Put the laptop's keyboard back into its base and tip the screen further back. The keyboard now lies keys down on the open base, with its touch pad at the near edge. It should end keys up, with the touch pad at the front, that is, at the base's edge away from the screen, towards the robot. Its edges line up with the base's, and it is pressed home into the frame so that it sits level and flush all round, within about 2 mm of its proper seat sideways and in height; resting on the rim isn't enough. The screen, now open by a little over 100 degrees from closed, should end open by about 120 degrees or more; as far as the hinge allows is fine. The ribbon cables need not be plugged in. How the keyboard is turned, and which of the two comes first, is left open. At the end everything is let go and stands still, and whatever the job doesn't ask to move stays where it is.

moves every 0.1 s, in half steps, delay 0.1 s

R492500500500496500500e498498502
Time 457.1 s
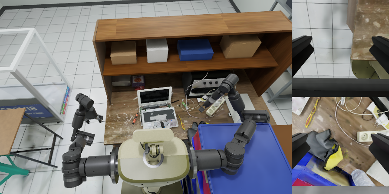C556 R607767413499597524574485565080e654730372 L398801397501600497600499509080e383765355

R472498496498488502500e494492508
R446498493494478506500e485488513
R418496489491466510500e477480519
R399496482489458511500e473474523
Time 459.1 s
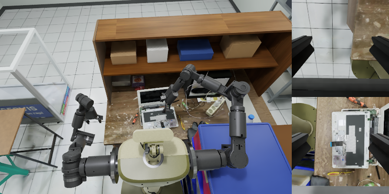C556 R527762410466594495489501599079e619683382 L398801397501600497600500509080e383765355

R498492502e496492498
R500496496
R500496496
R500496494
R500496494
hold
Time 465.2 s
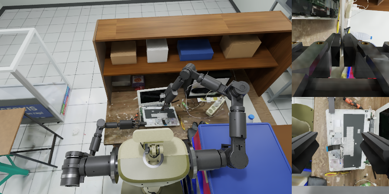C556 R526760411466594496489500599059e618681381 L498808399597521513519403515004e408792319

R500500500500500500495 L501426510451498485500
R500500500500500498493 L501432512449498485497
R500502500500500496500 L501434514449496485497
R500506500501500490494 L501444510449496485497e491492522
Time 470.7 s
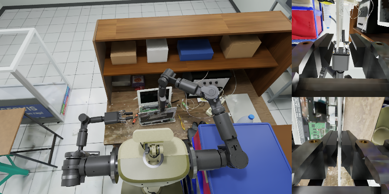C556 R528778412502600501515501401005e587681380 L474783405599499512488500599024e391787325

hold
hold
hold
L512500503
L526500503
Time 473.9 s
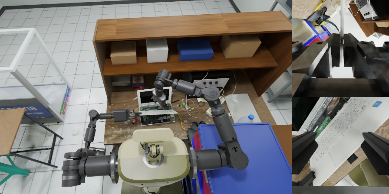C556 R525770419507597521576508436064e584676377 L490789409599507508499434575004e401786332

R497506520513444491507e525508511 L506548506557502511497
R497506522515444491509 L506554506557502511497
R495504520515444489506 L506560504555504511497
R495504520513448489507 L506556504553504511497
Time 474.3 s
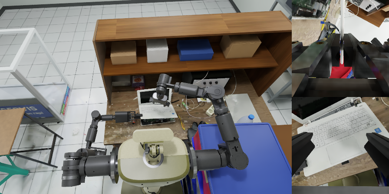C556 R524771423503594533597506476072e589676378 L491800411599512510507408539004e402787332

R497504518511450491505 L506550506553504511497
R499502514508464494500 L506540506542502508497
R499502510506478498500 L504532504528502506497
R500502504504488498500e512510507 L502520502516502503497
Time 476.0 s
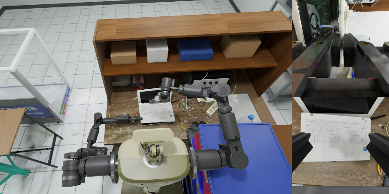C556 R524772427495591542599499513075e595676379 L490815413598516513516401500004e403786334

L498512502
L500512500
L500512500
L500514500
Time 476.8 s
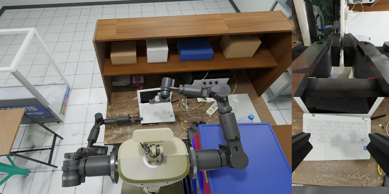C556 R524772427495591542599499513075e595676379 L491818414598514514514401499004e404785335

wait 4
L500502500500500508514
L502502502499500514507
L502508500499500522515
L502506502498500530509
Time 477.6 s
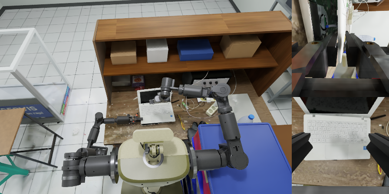C556 R524772427495591542599499513075e595676379 L491819414597523513523403501012e403786334

L502508502498500532510
L502512500498498532505
L502510500498500532506
L502514500498500532505
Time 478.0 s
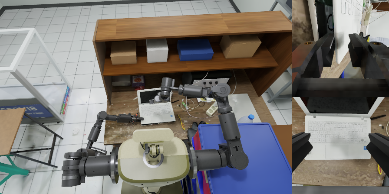C556 R524772427495591542599499513075e595676379 L491822414588545513545411504021e402786334

L500510502499500526505
L496510500499500522500
L492506500499500512500
L488504499
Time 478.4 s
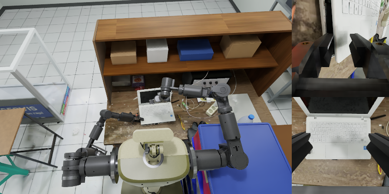C556 R524772427495591542599499513075e595676379 L490824414579561512560420506025e402785337

L486504499
L486504499
L486502497
L486498497
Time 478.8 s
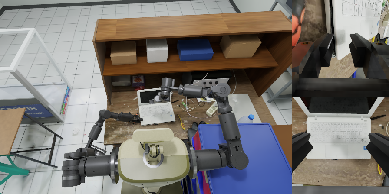C556 R524772427495591542599499513075e595676379 L487824414578561512561421506025e401785337

L488496497
L492496500
hold
hold
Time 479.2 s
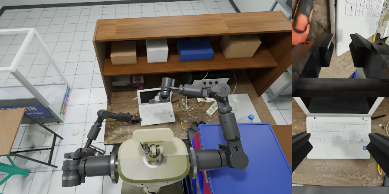C556 R524772427495591542599499513075e595676379 L485824414578561512561421506025e399785336

hold
hold
hold
hold
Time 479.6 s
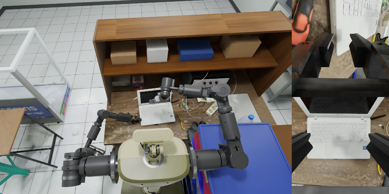C556 R524772427495591542599499513075e595676379 L485824413578561512561421506025e399785336

hold
R502520508498498500480 L500498500500500500496
R503542516498496500480 L500494500
R507578526498494500462 L500488500500500500492
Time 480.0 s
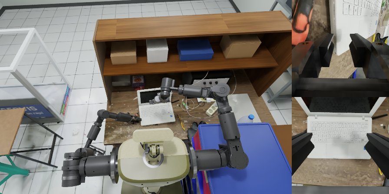C556 R524775427495591541599500514063e595679381 L485824413578561512561421506023e399785337

R510608537496490500480 L500484500500500500495
R512618539494490498468 L502486500500500500492
R510620539494490498481 L506490502498500502495
R510616537494490500477 L516498501498498502494
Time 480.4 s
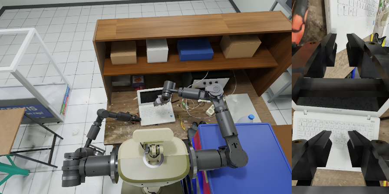C556 R526796436493592538598499521016e596693385 L485821414578561512561421506013e399784337

R510614533492492500493 L524504501498498502500
R507592522494496500500 L528506502498498504500
R503574510 L528508504498498504500
R502550504 L524510501498498504494
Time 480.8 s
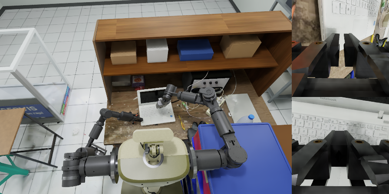C556 R528818443492594534597499525000e595709388 L490822414577563512562422509006e402784339

R500534498 L520510501498498504494
R500522500 L514512501
R500514500e504522500 L506516502
R500512500e506520500 L502516502
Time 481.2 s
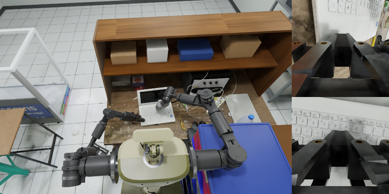C556 R528824443491594534597500526000e594714388 L494824414575565512564424510000e405784339

R498512500 L502512500
R500510500 L500510500
R500506500 L500510500
L500508500
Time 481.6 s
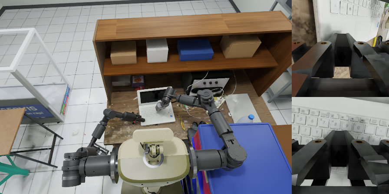C556 R528826443491594533597500526000e594716388 L494825415576564512563423510000e405784339

L500510502
L502508500
L502508500
L502508500
L502508500
L502508502
L502508502
L502508500
L502506500
L502508502
L502508500
L502508500
L502508500
L502508500
R500484502 L502506502
R500466504 L502508502
R500434506508502500500 L502506500
R499408510516504503500 L502508500
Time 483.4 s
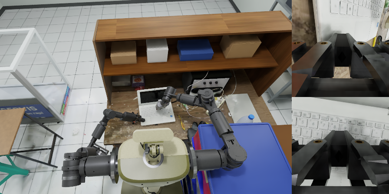C556 R528822443492593535597499525000e595712388 L494825415576564512563423509000e405784339

R499390522530504506500 L502508500
R498378538542508508500 L502508502
R496386540546506509500 L502508502
R496392544546506507500 L502508500
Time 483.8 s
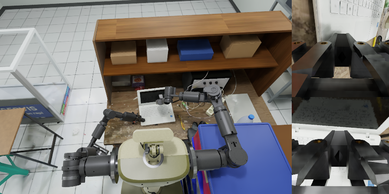C556 R527798448489582556598500519000e598697387 L494825415576564512563423509000e405784339

R495426554532504504500 L502508500
R491460554520500503500e500508502 L502508502
R494486540508500502500e504522506 L502508502
R497504526 L502508500
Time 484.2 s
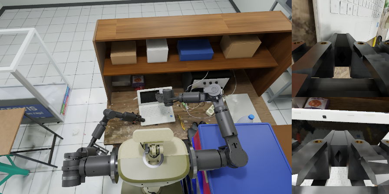C556 R526784459488568573599499517000e597691385 L494825415576564512563423509000e405784339

R499504512 L502508500
L502508502
L502508500
L502508500
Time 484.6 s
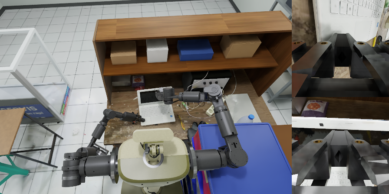C556 R526785462488568573599500516000e597693386 L494825415576564512563423509000e405784339

L502506502
L502508500
L502508500
L502508500
L502508500
L502506502
L502506502
L502508500
L502508500
R500500508 L502508500
R499502516 L502508500
R497506524 L502508502
R494508530 L502508502
R496510532 L502508500
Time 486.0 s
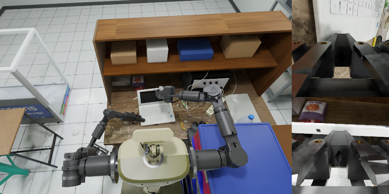C556 R526785466489568573599499516000e597694386 L494825415576564512563423509000e405784339

R496512532 L502508500
R496512530 L502508502
R494514530 L502508500
R494516528e494536504 L502508500
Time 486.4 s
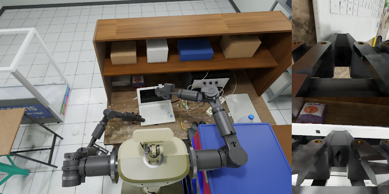C556 R525788473488568573599499516000e595699387 L494825415576564512563423509000e405784339

R496516528e494538504 L502506502
R498518530 L502508500
R496518528 L502508500
R497514520 L502506502
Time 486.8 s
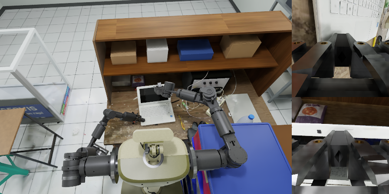C556 R524791479488568573599500516000e593705387 L494825415576564512563423509000e405784339

R497512514 L502506500
R498506506 L502508500
L502508502
L502508500
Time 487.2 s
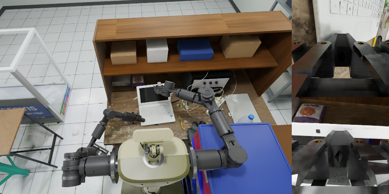C556 R524793482488568573599500516000e592707387 L494825415576564512563423509000e405784339

L502508500
L502506502
L502506500
L502508500
L500508500
L502508500
L502506502
L502506502
L502508500
L502508500
R502490492502500500514 L500496500500500500514
R503480484502500500514 L500484500500500500506
R504466462498500498527 L496472498500500500521
R505458442494502498518 L490464499500500500516
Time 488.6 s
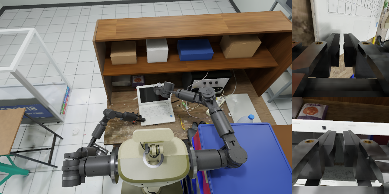C556 R523790478488568573599500517013e593705387 L494824414576564512563423510007e404784340

R506460424486502497525 L482460499500500500532
R503462410482502497517 L476458499500500500523
R501464406478502499525 L474460499500500500525
R499468404476502497517e512468493 L476464499500500500513
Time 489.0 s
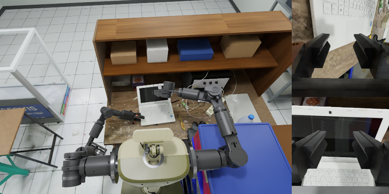C556 R524782461491576565599499515042e596694386 L490816414576564512563423510040e402782341

R499470402476504497525 L482474499500500500508
R498470398476502497517 L486482501
R499470406478502497519 L494492500
R497472412480502497511
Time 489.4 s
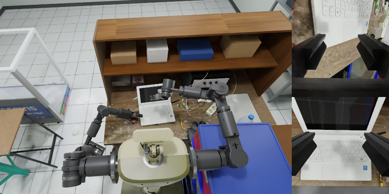C556 R524776440494586550599499513068e597688384 L487811414576564512563423510048e399781342

R498480436486502499507
R498486458490502499500
R499492480
R500498496
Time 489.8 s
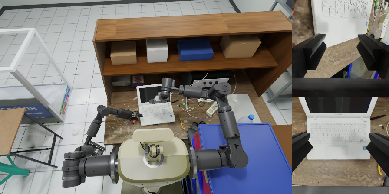C556 R524772427495591541599500512076e597684383 L487811414576564512563423510048e399781342

hold
hold
hold
hold
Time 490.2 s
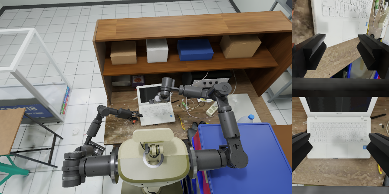C556 R524772427495591541599500512076e597684383 L487811414576564512563423510048e399781342

hold
hold
hold
hold
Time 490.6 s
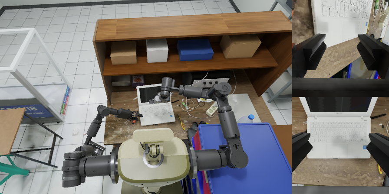C556 R524772427495591541599500512076e597684383 L487811414576564512563423510048e399781342

hold
hold
hold
hold
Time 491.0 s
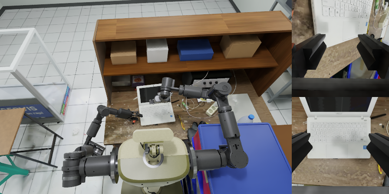C556 R524772427495591541599500512076e597684383 L487811414576564512563423510048e399781342

done
